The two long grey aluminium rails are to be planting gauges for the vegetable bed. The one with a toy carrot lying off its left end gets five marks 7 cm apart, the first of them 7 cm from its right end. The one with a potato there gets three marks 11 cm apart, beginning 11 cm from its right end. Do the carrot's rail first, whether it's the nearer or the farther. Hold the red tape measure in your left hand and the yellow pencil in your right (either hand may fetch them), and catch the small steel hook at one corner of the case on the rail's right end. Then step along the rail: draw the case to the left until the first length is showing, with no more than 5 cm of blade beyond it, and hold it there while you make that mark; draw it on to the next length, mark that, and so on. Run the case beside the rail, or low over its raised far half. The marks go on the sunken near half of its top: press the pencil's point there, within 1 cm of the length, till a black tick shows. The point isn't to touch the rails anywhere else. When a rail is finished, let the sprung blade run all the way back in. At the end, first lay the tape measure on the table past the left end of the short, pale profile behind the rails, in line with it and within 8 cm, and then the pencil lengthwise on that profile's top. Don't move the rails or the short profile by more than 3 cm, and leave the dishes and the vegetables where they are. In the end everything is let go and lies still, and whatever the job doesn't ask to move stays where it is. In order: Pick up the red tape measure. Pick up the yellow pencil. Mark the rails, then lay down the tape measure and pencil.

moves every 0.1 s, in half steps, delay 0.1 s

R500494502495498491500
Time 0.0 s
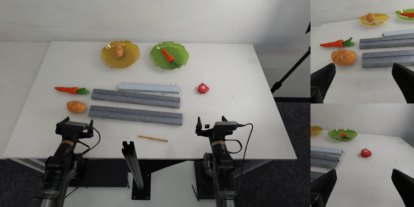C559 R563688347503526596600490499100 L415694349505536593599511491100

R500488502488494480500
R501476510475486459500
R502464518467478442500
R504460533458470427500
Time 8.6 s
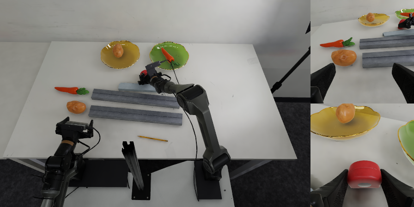C559 R485717435459551576588500547055 L415694349505536593599511491100

R492502499
R492502497
R492502497
R496500500
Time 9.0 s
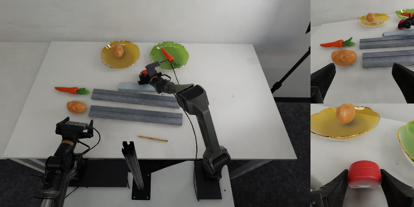C559 R485717435459550576588500547055 L415694349505536593599511491100

R496500498
hold
hold
hold
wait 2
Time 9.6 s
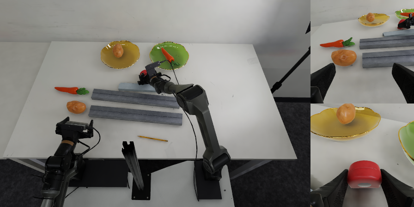C559 R485717435459550576588500547055 L415694349505536593599511491100

R500500500500500500537
R500500500500500500537
R500500498498500500531
R502498498500500500511
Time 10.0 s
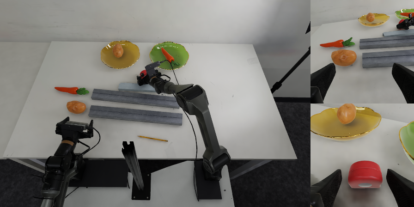C559 R485717435459550576588500548091 L415694349505536593599511491100

R510486487
R517474476
R518450454500498498500
R513430439500496498500
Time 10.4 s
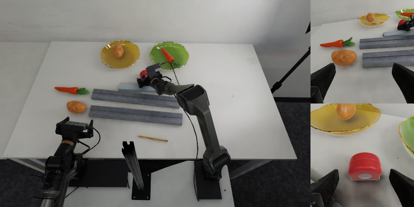C559 R487717430460553575588500547091 L415694349505536593599511491100

R482430413493484491489
R456440392486474484489
R438464364475462473482
R432480345470454464487
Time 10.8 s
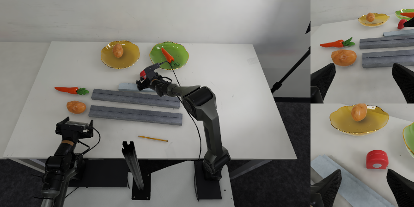C559 R481707414455560566582499557075 L415694349505536593599511491100

R446494328465452456481
R463502320465450452486
R493508318466452448480
R513510318466454446486
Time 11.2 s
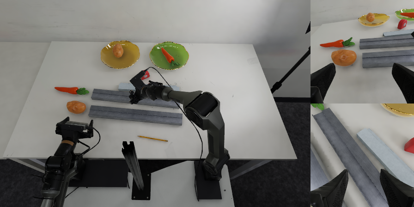C559 R472708385457581539562496578050 L415694349505536593599511491100

R543512322467454440485
R563514324467454436491
R590512333468456432495
R605508341468458430500
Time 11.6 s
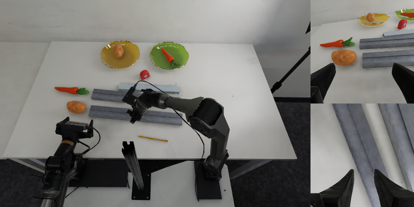C559 R479710356480597513539496592036 L415694349505536593599511491100

R608500372473464436500
R601492397478470445500
R572490438486480464500
R546490465493488477500
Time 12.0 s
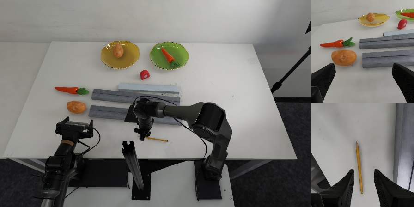C559 R493711337509600499522500598035 L415694349505536593599511491100

R526490485497492488500
R517490494499494494500
R512490497
R512492499
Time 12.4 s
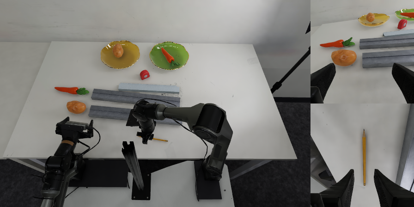C559 R495711335512599498519500598035 L415694349505536593599511491100

R512492499
R512492499
R510492499
R506496499
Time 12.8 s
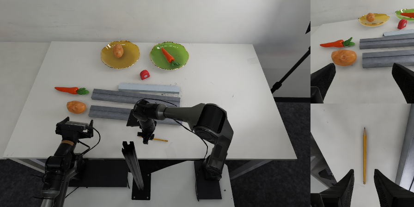C559 R495710335513599498518500598035 L415694349505536593599511491100

hold
hold
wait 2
R502508500 L506480503496504502500
R502516500500500498500 L511460507492506503500
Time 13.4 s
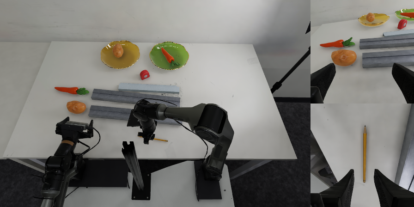C559 R496710335514599497518500598035 L415694349505537593599511490100

R504534502498500496495 L527418527483516508493
R504550504498502496495 L539386545476524513493
R504562502 L557374577472530513491
R502564504 L567380599468532512494
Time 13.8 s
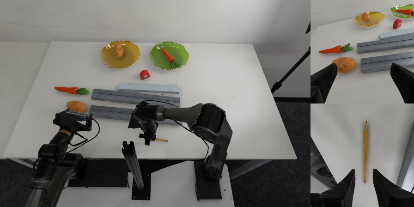C559 R498715334517598496517501599031 L420677355511548587596517479091

R499554506 L576406622469534510491
R495544507 L583426633469536508494
R495532507 L590458642471538507492
R495524505 L596478646473538507495
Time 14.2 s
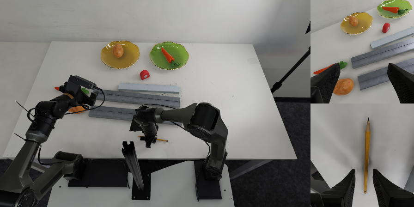C559 R498721334517598496517501599031 L431663377522564574589518458081

R497516506 L600506643475538505493
R497514506 L602526641475538505495
R497512506 L605548633479538504494
R497512506 L608564626480538502500
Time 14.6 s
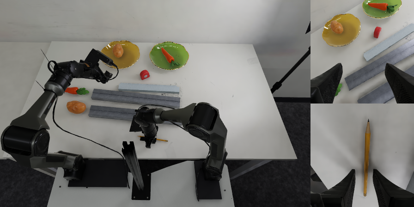C559 R498722334517598496517501599031 L446667402532575558577514438073

R497512506 L608582611480538502500
R498510504 L607594603482536500500
R498506504 L605610587482536498500
R498506504 L604620577482536498500
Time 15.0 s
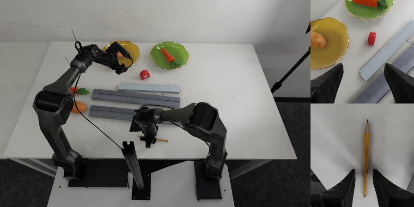C559 R498722335517598496517501599031 L462684422541581542563508423071

R498508504 L592616555484534498500
R498508502 L584608540486530496500
R498506504 L560572519493522495500
R498506504 L541542509495514495500
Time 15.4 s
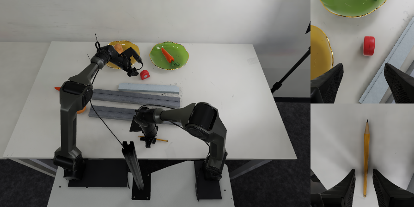C559 R498722335517598496517501598031 L474705430546584528550501413071

R498506502 L526512501496508496500
R500506502 L518496498498504496500
R500506502 L515492496
R498506502 L515494494
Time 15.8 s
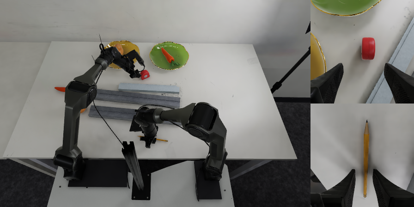C559 R498722335517598496518501598031 L475707431547584526548501412071

R498506502 L515494494
R500506502 L515494494
R500506502 L511494495
R500506502 L506496497
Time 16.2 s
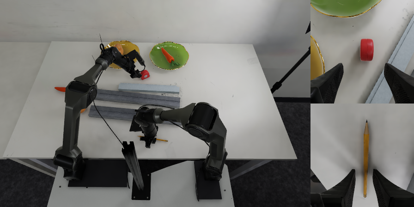C559 R498722335517598496518501598031 L477706430548584526548500412071

R498506502
R498506502
R500506502
R500506502
R500506502
R498506502500500500469 L508506503
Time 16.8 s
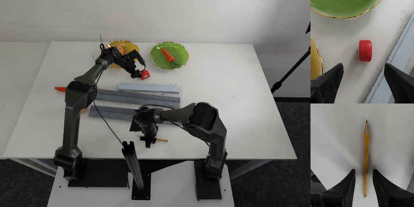C559 R498722335517598496518501598031 L477706430549584525547499412071

R498506502500500500469 L515514506500502500500
R500506500500498498484 L531530512500502498500
R500504500500498498495 L541546515500504498500
R500494500500498498495 L540554517
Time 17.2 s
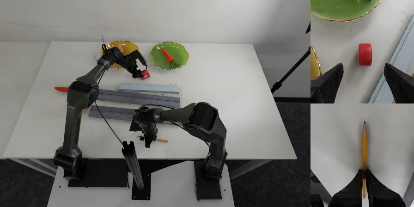C559 R498722335517599496518501598006 L481709432550583525545499411071

R500486500500498498495 L538554519
R513470506500496498495 L526540517
R525454509500492500495 L518528516
R568450518500480500495 L509514513
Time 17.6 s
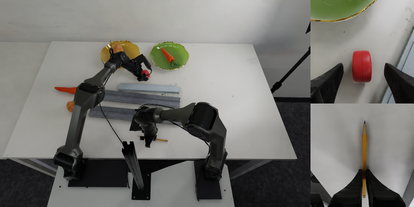C559 R499721336517599497518500598006 L487717433550583523543499410071

R608452525500468500495 L503506510
R649470520500456498495 L499502508
R666484514500448498495 L499500508
R651500500502448500495 L499500506
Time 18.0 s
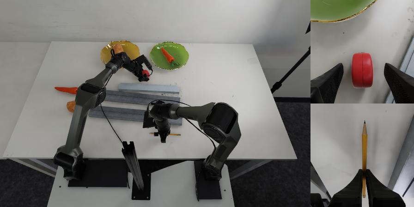C559 R521716339518598499500501600006 L487718434550583523544499410071

R628510491502452500495 L499502506
R582520490502466502495 L500502504
R545524493502476502495 L498502502
R514518498504486502495 L498504500
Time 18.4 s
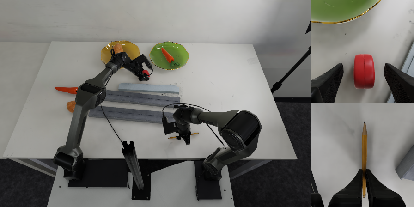C559 R538721338518598501481502598006 L487718434550583525545499411071

R504512500504492502495 L498504500
R500506500502496502519 L498504500
R500504498500498500519 L498504498
R502502498500498500513
